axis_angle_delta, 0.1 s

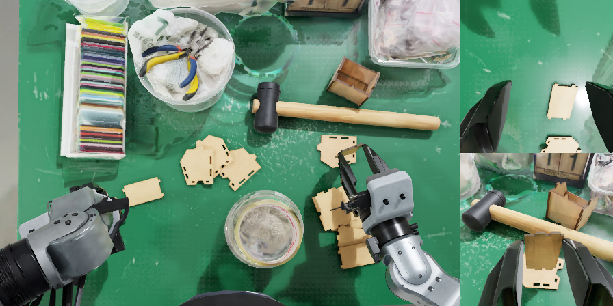R 265 -164 79, 91 26 -32, 28 -96 2, 30. L 185 186 54, 3 9 -100, 94 33 6, 63. Camera 162 12 742, 16 0 -99, -2 -100 0

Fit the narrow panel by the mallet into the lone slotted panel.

right position: -0.8 0.2 -0.5; rotation: 0.24 -0.39 -0.89 5.2; gripper: 1.6
left position: 0.0 0.0 0.0; gripper: 6.4
